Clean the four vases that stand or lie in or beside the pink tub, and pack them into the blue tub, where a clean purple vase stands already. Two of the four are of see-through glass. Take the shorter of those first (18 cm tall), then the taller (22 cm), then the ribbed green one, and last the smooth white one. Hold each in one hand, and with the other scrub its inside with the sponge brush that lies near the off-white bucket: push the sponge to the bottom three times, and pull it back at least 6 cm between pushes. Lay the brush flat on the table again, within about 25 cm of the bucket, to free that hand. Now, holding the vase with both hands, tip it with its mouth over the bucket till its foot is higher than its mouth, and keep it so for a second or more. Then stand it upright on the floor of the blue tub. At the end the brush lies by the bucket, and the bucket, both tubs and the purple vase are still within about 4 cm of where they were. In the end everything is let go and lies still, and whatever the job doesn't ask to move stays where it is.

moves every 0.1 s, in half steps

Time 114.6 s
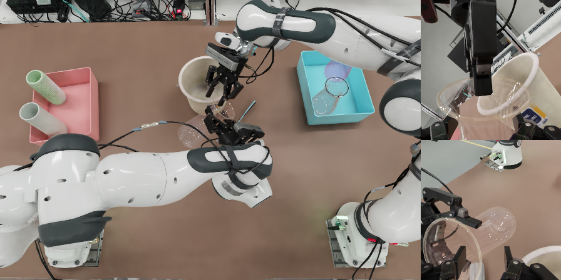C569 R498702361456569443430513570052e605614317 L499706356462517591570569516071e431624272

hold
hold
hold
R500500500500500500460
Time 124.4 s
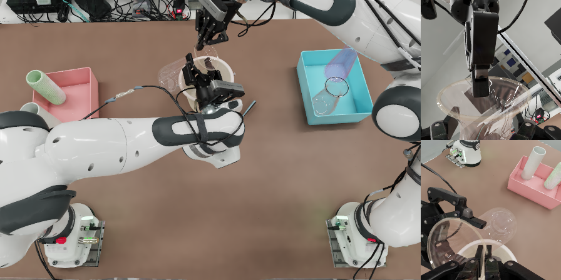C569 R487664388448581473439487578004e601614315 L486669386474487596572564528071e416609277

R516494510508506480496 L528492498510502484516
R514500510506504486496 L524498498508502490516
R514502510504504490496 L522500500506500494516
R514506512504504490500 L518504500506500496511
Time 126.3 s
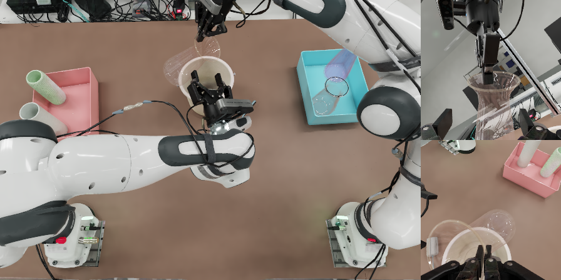C569 R488663396453586481440485578003e597620318 L490671372472487595576557530086e418610273

R558484554518500488497 L386562488492464476500
R570486552520500486497 L378562494492462474500
R576488548520498486497 L378556496494464476500
R586492540518496486497 L376554498496464476500
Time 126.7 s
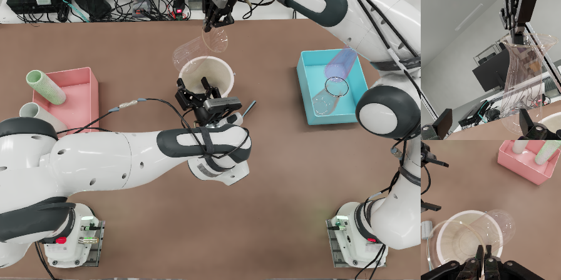C569 R494662405457589489440480578003e597620318 L478677371458494591577551539086e418610274

R592490536516496484497 L374552496496466476500
R600488532516496484497 L370550496496466476500
R584490518512496486497 L394538494498472482500
R590494510508496486497 L392534494498472484500
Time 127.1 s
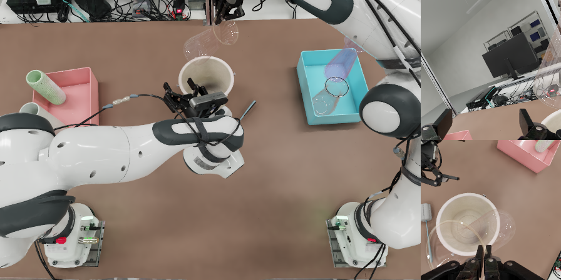C569 R502661411460592495439477576003e599618318 L466683372448499585576545547086e417610276

R594498508508496484497 L386536494500472482500
R606500510508496482497 L374540496500470480500
R594500504506496484497 L390534494500474484500
R598500502504496484497 L388534496500474484500
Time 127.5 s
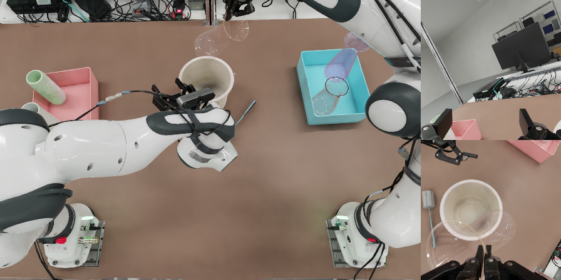C569 R511661415465593499437477574003e602616317 L455687373440502580574540554086e415609278

R602500498502496484497 L386536498500472484500
R610502500502494482497 L378542498500470482500
R596500496502496484497 L396536498500474484500
R600500494502496484497 L394538500500476484500
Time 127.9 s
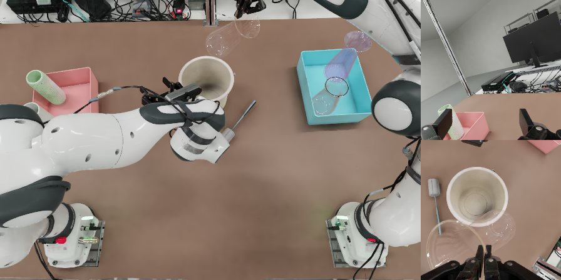C569 R520662418469595500435479573003e604615317 L443690375433504574570536562086e413608280

R602502492500496484497 L390540498502474482500
R612504492500494482497 L380544498502472480500
R598502490500496484497 L396538496502476484500
R602502490500496482497 L394538498502476484500
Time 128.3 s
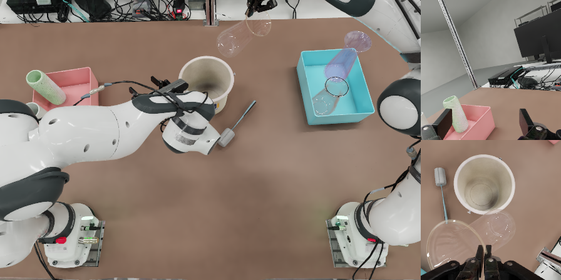C569 R529663420473596501434481572003e607613316 L432694378427506568566532568086e412607282

R604504488498496482497 L392538498502474484500
R612504488498494480497 L384540498502472482500
R598502486498496484497 L400534494502474484500
R600502486496496484497 L398534496502474484500
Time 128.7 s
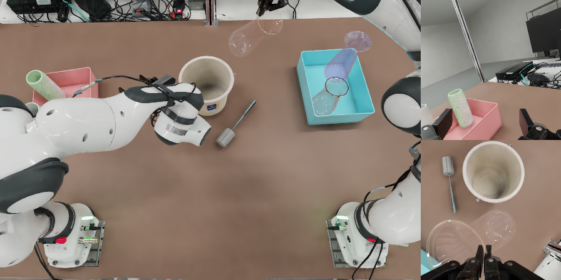C569 R538664422478598500432484572003e609612316 L421698381422509562562528574086e410607285

R604504484496496482497 L394536496504472484500
R612506484496494480497 L386540496506470482500
R598502482496494482497 L402534492504474484500
R600502480496494482497 L400536494504474486500e474494528
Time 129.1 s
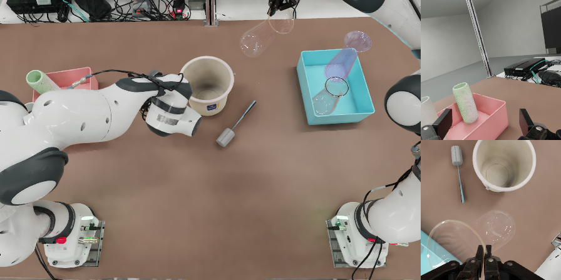C569 R547666423484599499430489571003e610612316 L409702384417511555556524579086e408607288

R604504480494496482497 L398536494506472486500
R612506480494496480497 L390540496506470484500
R598502478494496484497 L408534492506474486500
R600504478494494482497 L406536494506472486500
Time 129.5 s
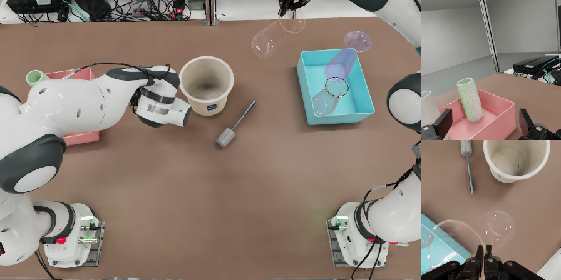C569 R557667424489599498429494570003e612612316 L398705387413514548550520584086e406607292

R604504476492494482497 L404536494508470488500
R612506476490494480497 L394540498508466488500
R596502476492496482497 L410538494508472490500
R598504478490496482497 L408542498508470490500
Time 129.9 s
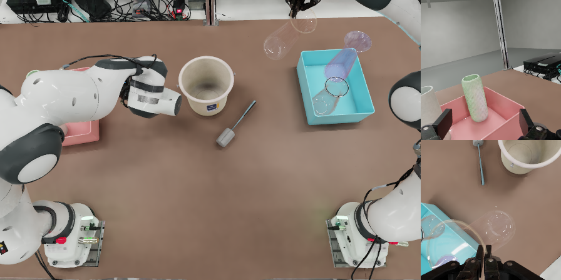C569 R565669424495600495428499570003e613612317 L388707389410517541543516589086e404607295

R600506478490494480497 L406546498510468492500
R608510478488494478497 L400550502510464492500
R592506480490494482497 L418544500508468494500
R594510482488496482497 L418544506510466494500
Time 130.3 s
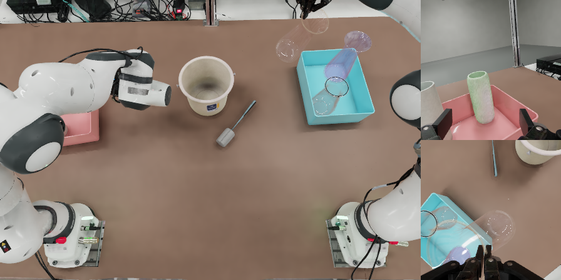C569 R576670424503600492427507568003e614612317 L375711392407519531534512593086e402608299

R596512484486494480497 L416544510512464494500
R606516484484494478497 L410546514514462494500
R588512488488496482497 L426542510512468496500
R588512490486496482497 L422542510512466498500
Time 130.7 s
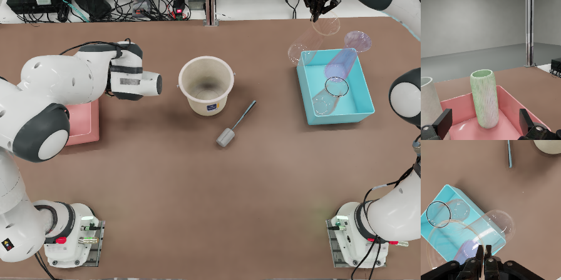C569 R584673423510599488427515567003e615613318 L365714395405521522524509597086e402611304

R592512488484496480497 L420542510512464498500
R602514486482494478497 L412544514512460498500
R586510488486496482497 L428540510510466498500
R578510490486496484497 L428540510510468498500
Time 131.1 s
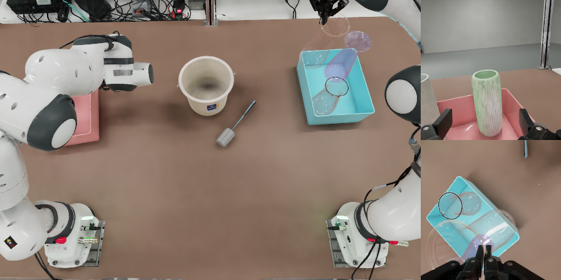C569 R594676423518597483428525565003e615615321 L354717398403521510511505599086e402615310

R572508488488496486497 L436540506510472500500
R570506484488496486497 L440536504508474500500
R566504484488496488497 L444536502508476500500
R562502484488496488497 L450534498508478500500
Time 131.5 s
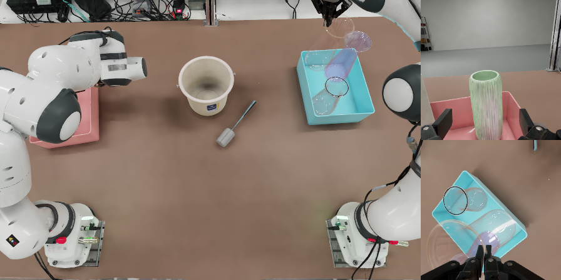C569 R598679423522596480429529564003e615617323 L346719401402521504505503600086e401619315

R556498484490496490497 L462530494508480500500
R550498484492498490497 L466528492506482500500
R546498484492498492497 L470526490506484500500
R546498482492498492497 L470526490506484500500
